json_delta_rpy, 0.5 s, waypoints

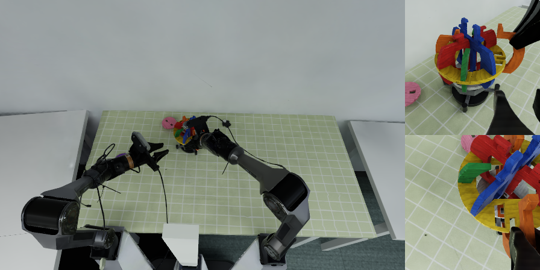R 367 -12 165, 53 28 -80, 46 -89 -1, 8. L 312 118 176, 59 -73 -34, -78 -63 0, 30. Camera -128 -32 944, 55 0 -83, 3 -100 2

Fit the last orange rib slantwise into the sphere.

{"right": {"position": {"x": 5.9, "y": 0.8, "z": -1.0}, "rotation": {"roll": -0.2, "pitch": -0.4, "yaw": 0.2}, "grip": 0.00}, "left": {"position": {"x": 0.0, "y": -0.2, "z": -0.1}}}
